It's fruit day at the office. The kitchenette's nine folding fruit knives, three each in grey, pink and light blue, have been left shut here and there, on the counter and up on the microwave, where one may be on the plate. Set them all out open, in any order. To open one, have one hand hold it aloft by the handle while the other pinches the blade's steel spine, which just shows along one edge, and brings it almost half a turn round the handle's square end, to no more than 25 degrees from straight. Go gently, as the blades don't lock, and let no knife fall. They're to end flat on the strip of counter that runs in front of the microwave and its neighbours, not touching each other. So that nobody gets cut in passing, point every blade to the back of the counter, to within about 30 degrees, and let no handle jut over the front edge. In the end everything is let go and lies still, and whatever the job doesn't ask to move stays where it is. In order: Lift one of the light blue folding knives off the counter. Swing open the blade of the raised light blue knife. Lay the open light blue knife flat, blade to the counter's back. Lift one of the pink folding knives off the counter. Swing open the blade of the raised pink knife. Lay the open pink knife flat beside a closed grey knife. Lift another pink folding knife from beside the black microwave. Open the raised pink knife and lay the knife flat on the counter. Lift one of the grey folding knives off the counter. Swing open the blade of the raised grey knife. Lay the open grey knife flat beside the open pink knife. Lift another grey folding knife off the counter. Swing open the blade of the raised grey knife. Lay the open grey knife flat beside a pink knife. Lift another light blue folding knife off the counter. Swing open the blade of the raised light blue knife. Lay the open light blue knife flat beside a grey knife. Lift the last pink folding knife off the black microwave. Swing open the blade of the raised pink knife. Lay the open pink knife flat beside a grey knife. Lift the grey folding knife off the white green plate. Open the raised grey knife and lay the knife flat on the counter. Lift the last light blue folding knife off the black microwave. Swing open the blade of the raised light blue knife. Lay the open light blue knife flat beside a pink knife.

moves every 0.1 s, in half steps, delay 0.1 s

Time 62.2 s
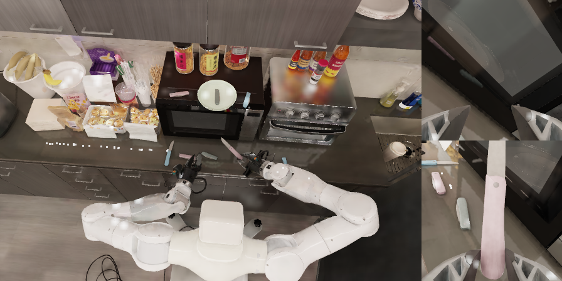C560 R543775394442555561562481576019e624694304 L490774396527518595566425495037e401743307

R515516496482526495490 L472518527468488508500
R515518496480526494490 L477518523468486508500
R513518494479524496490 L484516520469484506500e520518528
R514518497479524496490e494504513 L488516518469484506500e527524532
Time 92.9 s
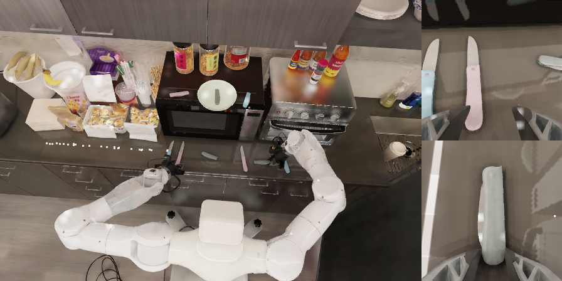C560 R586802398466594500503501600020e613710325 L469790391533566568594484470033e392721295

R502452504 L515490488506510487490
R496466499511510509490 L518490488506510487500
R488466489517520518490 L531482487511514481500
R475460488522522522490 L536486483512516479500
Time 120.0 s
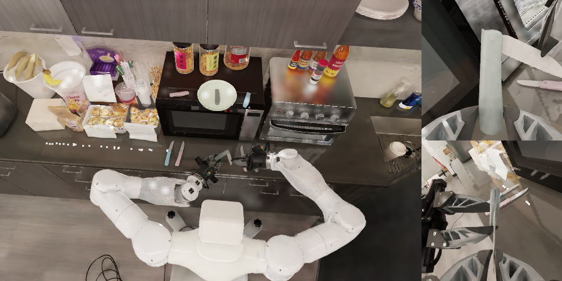C560 R533768386410539519538549578001e627723304 L518773392556528578561550439020e410720331

R504494501495492489499e494502513 L486488514513518528481e480480479
R504496501495492489499 L487488513513516528481e483482479
R503494502496494488499 L487486515514516526490
R505494503496494488499 L489484517515516527490
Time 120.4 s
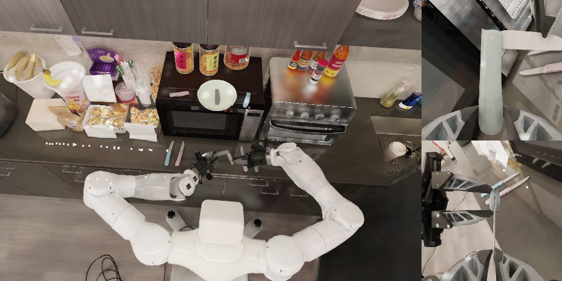C560 R534767385413548513538549578001e626722307 L516771394559532574541567438020e407715328

R503494502495492489499 L490484515514516529490
R504496501493492488499 L491486513514516529490
R504496501493492488499 L493484514514516529490
R504496501493492488499 L493484514514516529490
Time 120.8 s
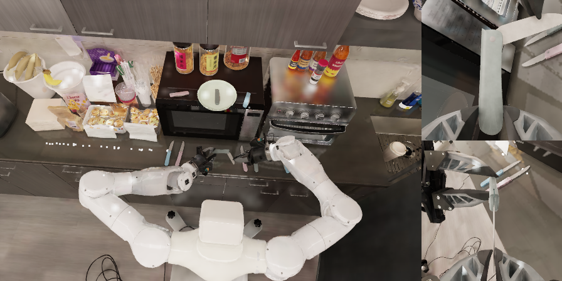C560 R534766386417555506538549578001e624720311 L514767397561538570517580442020e406709326

R503496502494494487499 L494482516515516527490
R503496502494494487499 L497484515514516529490
R504498501495492489499 L497482515514516529490
R504498501495492489499 L500482514514516529490e504482501
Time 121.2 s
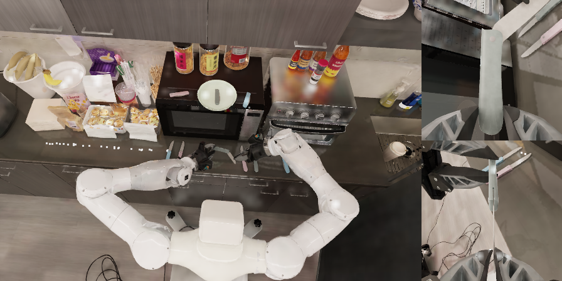C560 R535765386422563499538549578001e621717316 L514764399561543566492586450020e407703326

R504498501493492488499e483466522 L501482513513516528490e506482502
R504496501494494487499e480462523 L503480514514516526490
R504496501494494487499 L504478515515516527490
R503500499496496492499 L502488508510508517490
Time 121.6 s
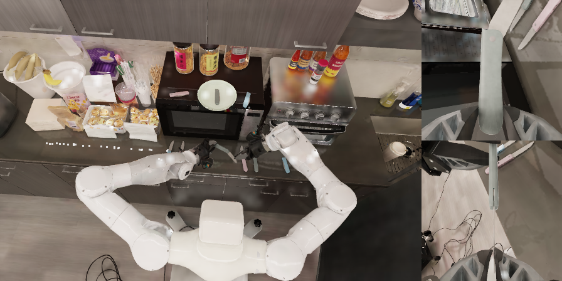C560 R536764386428569493538548579001e617711320 L515760401560550563469587461020e409698326

R503500499496496492499 L502488508508508513490
R504502498494494491499 L503490507509512518490
R503500502496496492499e481468514 L503486509509510518490
R503502499496496492499e482466512 L504488508509508518490
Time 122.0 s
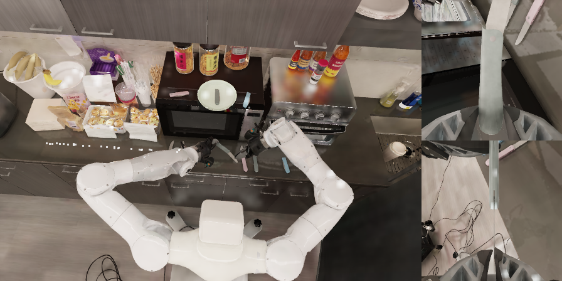C560 R536763386432572488538549578001e614708323 L516758402559553561455584470020e411693327

R506500499497496491499 L507486507509510518490
R504500501496494492499 L506486506509512518490
R503502499496496495499 L503490507508506510490
R502504501 L499496504
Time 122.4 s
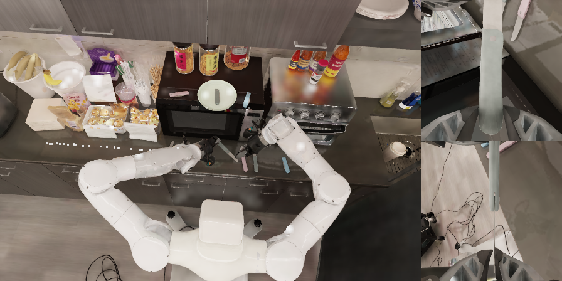C560 R536763386436575484538549578001e611703325 L517755403556557560443579479020e414689328

R503504499e498488499
R502504497e498488499
R502504497
R501504498
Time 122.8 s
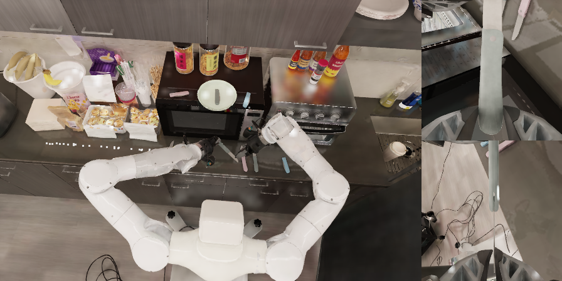C560 R537763387436575484538549578001e610701326 L517755403556556561443579479020e414688328

R501504498
R501504498
R501504498
R501506498
R501504498
R501504498
R501504498
R501504498
R501504498
R501504498500500500517
R501504498500500500517
R501502498500500500511
L503502495
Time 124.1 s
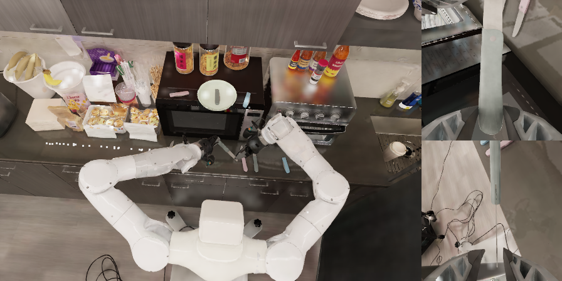C560 R537763386436575483538549578016e610701326 L516755404556556562443579479020e414688328

L502502497
hold
R503496502
R503494502
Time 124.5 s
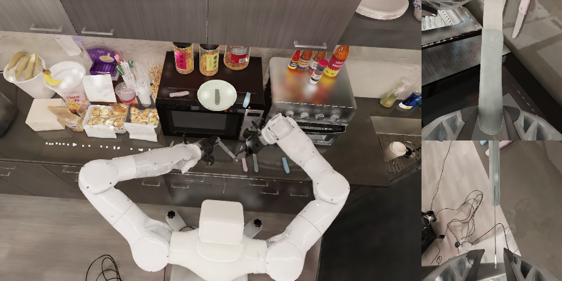C560 R537763386437576484538549578017e610701326 L517755403556556561443579480020e414688328

R518476505
R532458510
R543458512504508501521e509466479 L500502500493486496490
R547470510506512499521e521470468 L498502499486472488490
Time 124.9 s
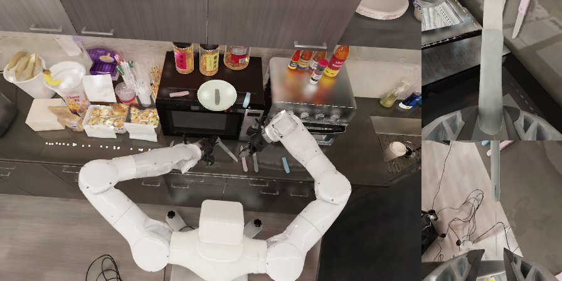C560 R540759387437575483538550578017e610700325 L517755403556556561443579480020e414688328

R554484502505512496511 L501506491483472486490
R552488498504512498500 L496508492485470487490
R553492497504512498500 L493510493485470487490
R553496497504512498500 L495512489484470484490
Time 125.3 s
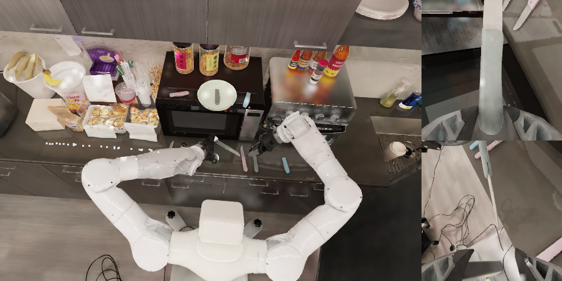C560 R550755388436577491545547576037e615696318 L514756404546558567458581459020e415690330

R551500496504512498500 L488514492486468486490
R552502494502512497500e517486468 L487516491485470487490
R552504494502510497500e514484468 L484518492484470484490
R554508495503510495500 L481518492484470484490
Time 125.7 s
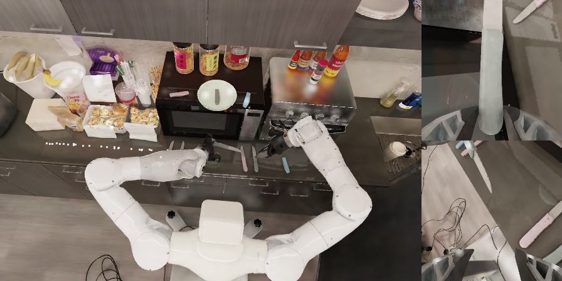C560 R561756387437578498553544573037e620695311 L511759403536562570478578442020e416695333

R554512495503512495500 L478522490485468487490
R549510495502512497500 L479520491486468486490
R549512495502512497500 L479524488484470484490
R549516495503512495500 L474524492485468487490
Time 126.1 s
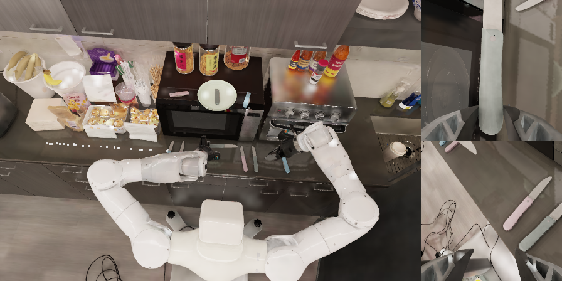C560 R574758386440580506561541568037e624696304 L506764401525567570505571429020e415703335

R548518496503512495500 L472528491485468487490
R547518495502512494500e511500473 L472528491485470487490
R547520495502514494500e511500473 L471530493485468487490e499506502
R544522496503514495500 L470528494485468487490e503498502
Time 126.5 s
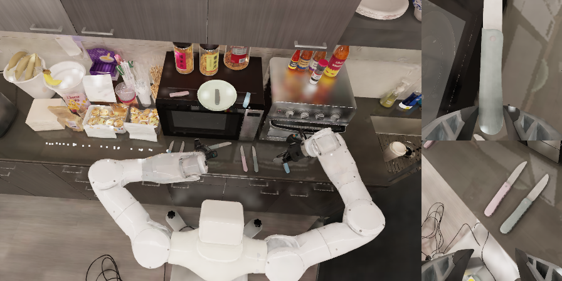C560 R584763385445582512569537563037e627698299 L500770399516573566530560426020e416703335

R542524495503514495500 L471530493485468487490
R541524493502514494500 L471530493485468487490
R539526495503514492500 L473532494485468487490
R537528496503514492500 L473530494486468486490e504484501
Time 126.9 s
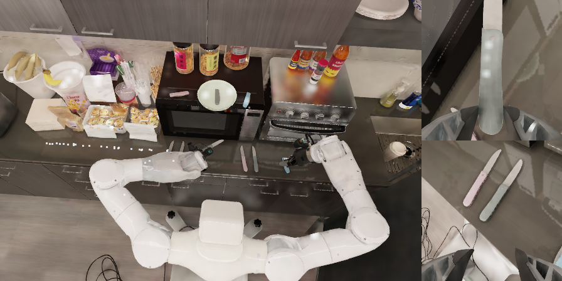C560 R592768384449584519576533557037e630700293 L495776398509579561550549429020e416704336

R532528495503516492500 L474532492484468484490e504480498
R531528497503516492500 L473532494485468487490
R527528496503514492500e506506480 L474532495485468487490
R525528495503516492500e505504482 L477532494485468487490
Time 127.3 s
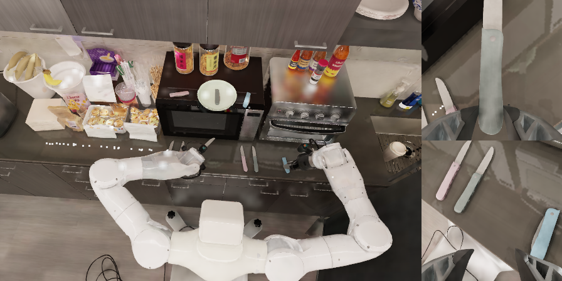C560 R601775383459587527585526547037e632705288 L489783396504586552573533441020e416703335

R524528497503516492500 L477532494485466487490
R521528497501516491500 L479532496485466487490
R517526497501514491500 L482530495485468487490
R514526497503514492500 L483528496483468486490
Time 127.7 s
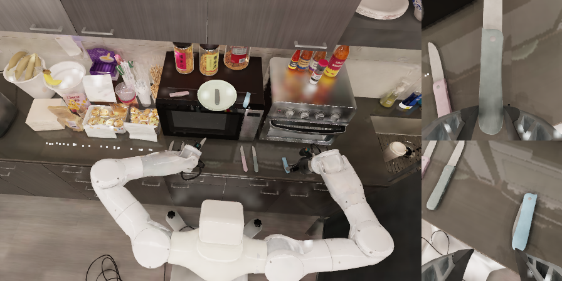C560 R607781383469589533591519537037e633706284 L484790395501591542589519458020e416705336

R513526499503516492500 L487528498484468484490
R508524498501516491500 L490526501486466486490
R506522499501514491500 L494526498485466487490
R506520499503514492500 L497524501485468487490
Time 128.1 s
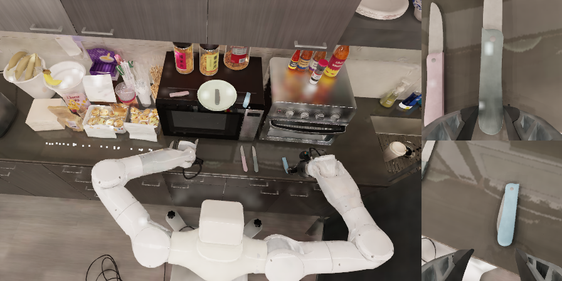C560 R610787383479590537596511526037e634709282 L482796394502595531598505480020e416707336

R503514499503512492500 L500522500491484492490
R499508502501508496500 L502518501e499520502
R498504503502506497500 L503516499e501518503
R501504503502506497500 L500514500
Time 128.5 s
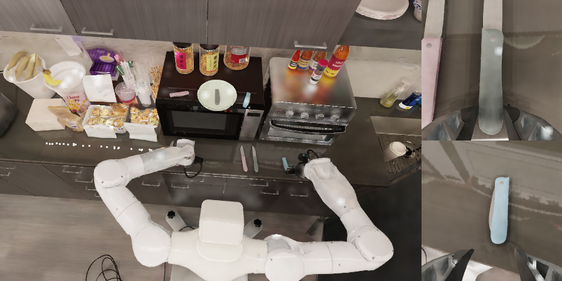C560 R611790383487591540598506518037e634710281 L482800394503597526599499490020e416710337

R497504501501506498500 L502514501
R501508503502510494500 L501516498
R501510503504514491500e497486508 L501514498
R496506499502506494500e498486506 L503508499500500500519
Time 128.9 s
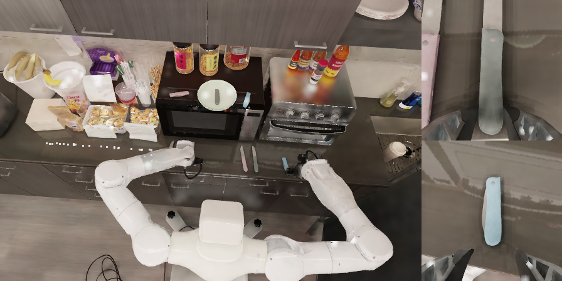C560 R612791383493591541599503512037e634710281 L481803394503597526600499490020e416712337

L503502499500500500519
R501496503 L501502498500500500514
R501498503
hold
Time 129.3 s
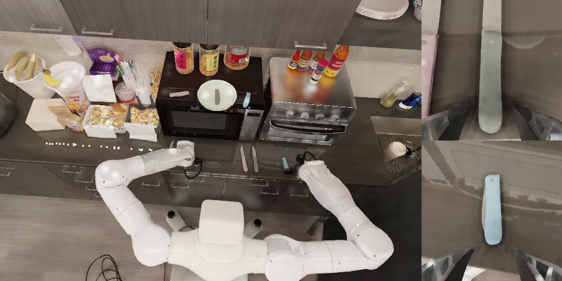C560 R611792383496591542600500509037e633708282 L482803394503596526600499491037e416712337

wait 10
R497516508
R496530514
R496538507
R497532505
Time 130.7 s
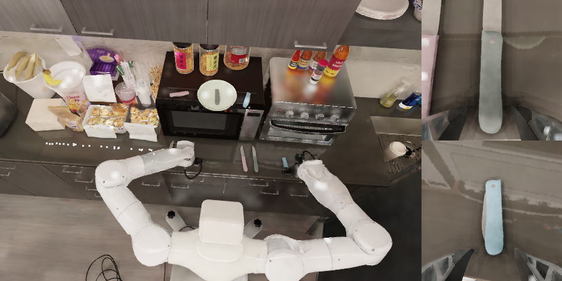C560 R611794385496590543600500510037e633707285 L482803394503596526600499491037e416712337

R498526503
R499522502
R500516500
R501516498
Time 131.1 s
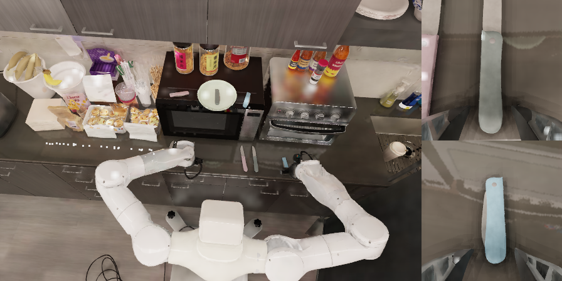C560 R610799387496590543600500510037e632705289 L482803394503596526600499491037e416712337

R499518497
R501520496
R501516496
R501510496
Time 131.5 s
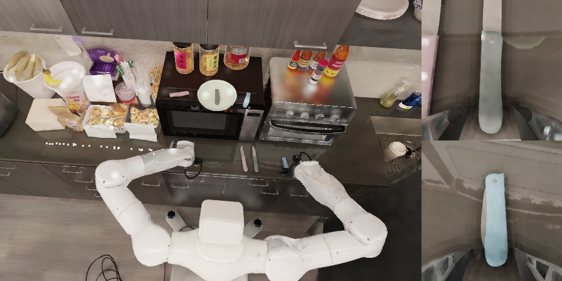C560 R610802387496590543600500509037e631705291 L482803394503596526600499491037e416712337

R499506497
R499504497
R499504497
R499504497
R499504497
R499504497
R499504497
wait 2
R501502498499502502462 L501474498
R501502498499502502462 L501446498
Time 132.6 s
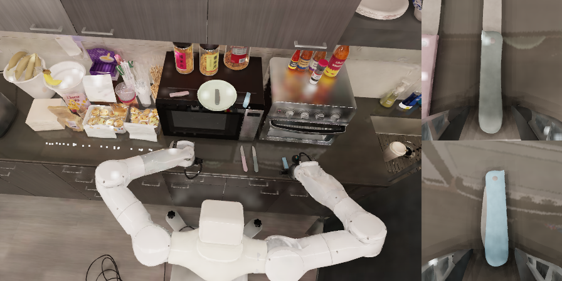C560 R610802387496590542600500509030e631705291 L481803394503597526600500491037e416712337

R503502499500500500477 L506446502509510489500
R501502498500500500481 L507464497519520479500
R502502497500500500481 L504474493521524476500
R502502497500500500481 L509472494521524476500
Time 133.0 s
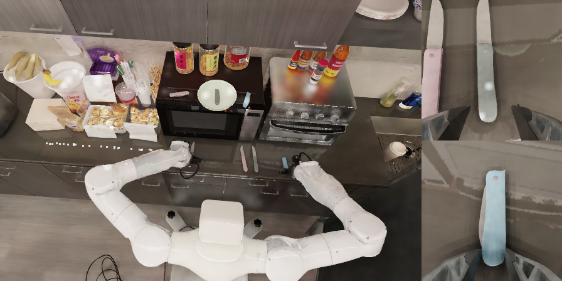C560 R610802387495590543600501509020e631705291 L482794394515593534598491481037e409711330

R502472497 L510472492521522476481
R502442497 L512470493521522476481
R499450509 L506482494512512486490
R490462508519500501490 L508482496512512486500
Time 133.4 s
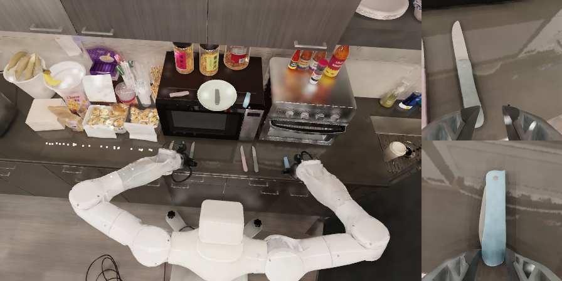C560 R611797386496591542600501509020e632707287 L484789393535583543591480464019e400714317

R485464497532498500490 L517472497519520479500
R462462496536496500490 L512470496523522477500
R447460500538498501490 L516472494523522477500
R435464500535496502490 L516474494519522479500
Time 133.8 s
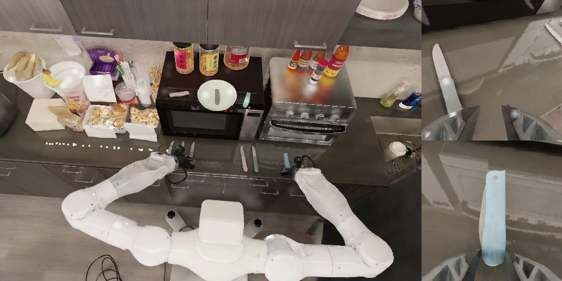C560 R606790387496579561600498509020e634714275 L487783392554570547581473447019e396715309

R431468499533496501490 L517474497519520479500
R451482498520498499490 L506484502512512486500
R449488497516498501490 L506488499511512488500
R439480505524498500490 L513478502517516482500
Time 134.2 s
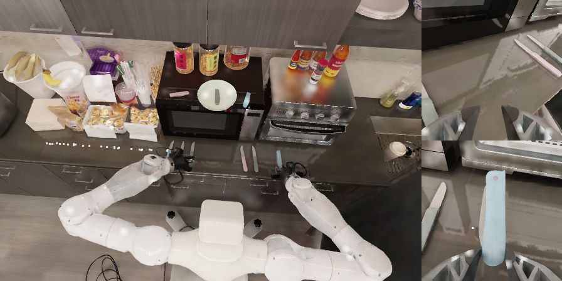C560 R595784387495565576599496510020e634719270 L491779391569556546569470434019e394717305

R441488499520496499490 L509486501513512487500
R440490496517496499490 L511488502513512487500
R434486501522498500490 L517482499516516484500
R436490498517496499490 L513488499512514486500
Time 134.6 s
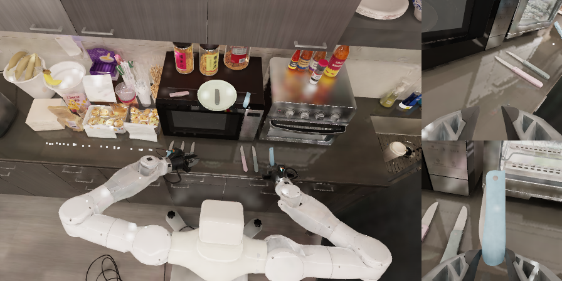C560 R585780388495553584599494510020e634716274 L494775391578544545559471425019e394717305

R437494497516496498490e491488564 L514486500513514485500
R433488503523498498490e484496581 L518484502516516484500
R431490502519496501490 L516488501513514487500
R432494500517496499490 L516488501514514486500e508518520
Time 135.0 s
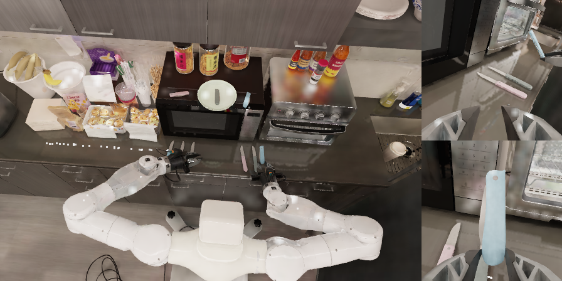C560 R570777389494538592599492510020e631711292 L498771390588528538545473415019e396719308

R432488505522498500490 L519488501516516484500e512520525
R436492503519496501490 L518486505514514486500
R436492505520496499490 L519486503514514486500
R431490506524498500490 L521486502516516484500
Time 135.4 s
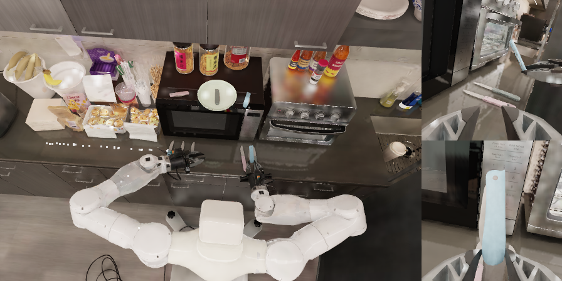C560 R557775390493524597599490510020e624713310 L502769390594514530532479408019e398722314

R437492504519498501490e463558548 L518488505514514486500
R439494505522498500490e469570532 L520488506514516486500
R437490508526498501490 L524488504517518482500
R445496504519498501490 L520490506514512486500
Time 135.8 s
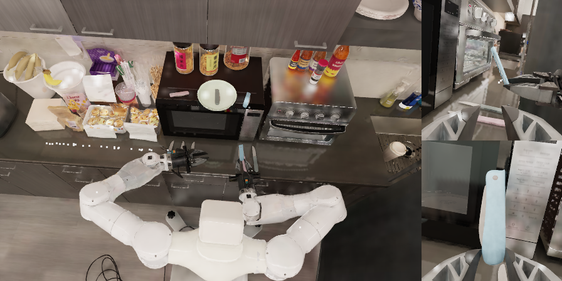C560 R544772391491507599599488509020e616725321 L506767389598499519518486403019e403725321

R451492505522500500490e471576504 L521494504514514486500
R447490508527498499490e478598486 L522490503517516482500
R461500505521500502490 L520494506512514486500
R468498505519500501490 L523494508506506494500
